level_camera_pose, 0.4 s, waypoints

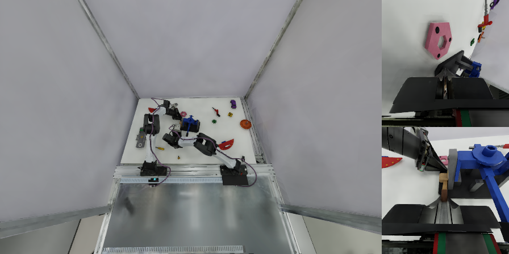R -123 937 495, 18 24 95, 98 0 -18, 16. L -104 947 620, 80 59 13, 59 -81 2, 0. Camera 970, -2 87 49, 100 2 0
R469734374518524595598500482016 L474737405580559513559419502000

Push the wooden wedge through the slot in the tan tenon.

R470735377518524595598499481000 L474738405578561513561421502000
